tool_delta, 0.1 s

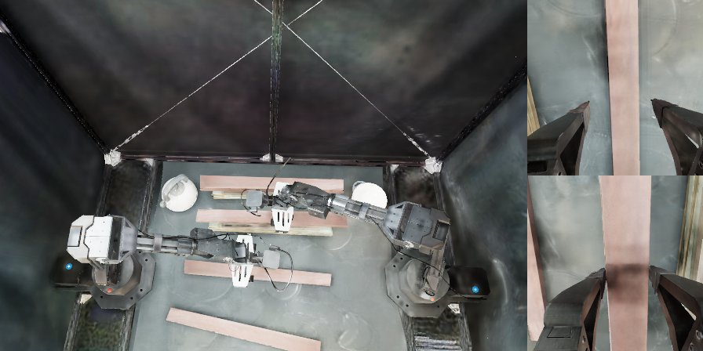R 34 1139 367, -25 97 0, 4 1 100, 42. L -41 1176 219, 25 97 -2, -8 0 -100, 62. Camera 1251, 0 91 41, 100 0 0

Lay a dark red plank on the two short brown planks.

R500500500500500500487 L502504502500500500501
